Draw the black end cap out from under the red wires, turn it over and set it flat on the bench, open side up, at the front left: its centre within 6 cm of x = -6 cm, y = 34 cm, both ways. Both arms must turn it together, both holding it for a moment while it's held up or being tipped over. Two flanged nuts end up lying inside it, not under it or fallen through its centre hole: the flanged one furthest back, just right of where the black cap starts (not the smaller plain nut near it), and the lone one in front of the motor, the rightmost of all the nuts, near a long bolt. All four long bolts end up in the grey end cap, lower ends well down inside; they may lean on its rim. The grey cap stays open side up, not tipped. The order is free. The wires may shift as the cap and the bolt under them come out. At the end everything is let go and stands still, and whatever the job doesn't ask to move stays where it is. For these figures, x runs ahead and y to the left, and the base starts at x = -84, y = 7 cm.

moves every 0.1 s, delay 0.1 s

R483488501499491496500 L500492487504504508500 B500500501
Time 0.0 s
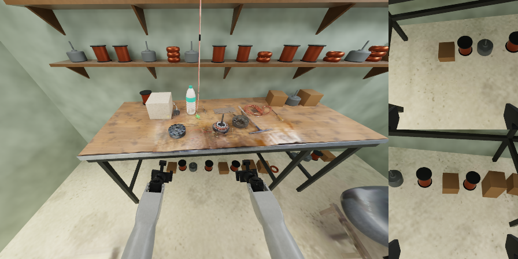C540 R585691361509565576599486500089e577655211 L445690361495565576599513496089e449655210 E500540

R466478501497483493500 L502483474508508515500
R454465502496475490500 L501478456510512522500
R455456506497473487500 L498480447511513526500
R450454508497470485500 L498478445512514527500
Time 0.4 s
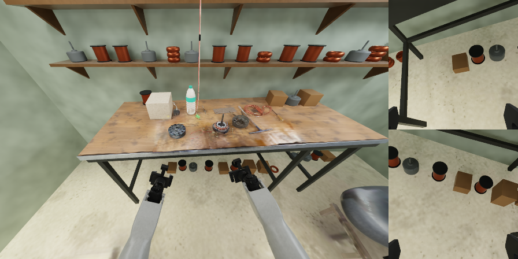C540 R569684360496569572594478526089e587654214 L445683352491553584593535488089e441653198 E500540

R470467507499480489500e542486531 L501485463508510518500e465482460
R463466507498477489500e543481541 L502483463508510518500e465479463
R478479505498486493500 L502487477506507512500
R464474506497480492500e505493532 L505480468508510516493
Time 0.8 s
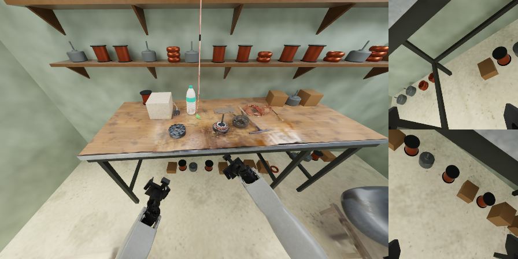C540 R557674361488572568581467549089e602649223 L443678339489541590579559483089e428647183 E500540

R456466508497474488500 L502481459509511521493
R461474505497480492500e496494534 L503483467508509516500
R451469506497476491500e507483550 L502488462506510517500
R449466509498473488500 L502481458510511522500
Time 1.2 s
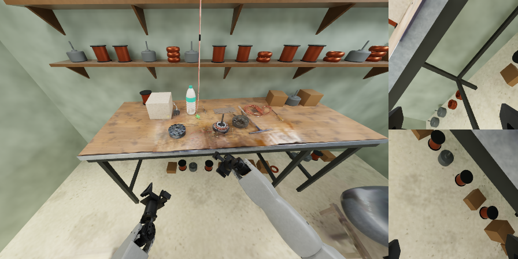C540 R541665361478579558557463573089e605645237 L444669325494526596558579482082e413635170 E500540

R438465507496466485494e514461581 L504470450513515527492
R432460510495462483494e504454592 L503478444510515527492
R424458510494457480494e490448601 L503479447510514526492e451444480
R414455509493451477500e475442608 L504476449512514525500e452443487
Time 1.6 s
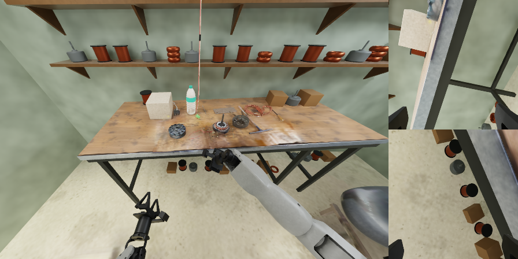C540 R525658361472583548533461586083e607639253 L445660308504510599526596490073e398620162 E500540

R405454508492446474500e458436613 L503481459509512520500e459451495
R398451508492442471500e442428617 L502487468506509515500e467459500
R389448507491437469495e426419620 L502494483502504508500
R383445507491433466495e411409620 L502498494
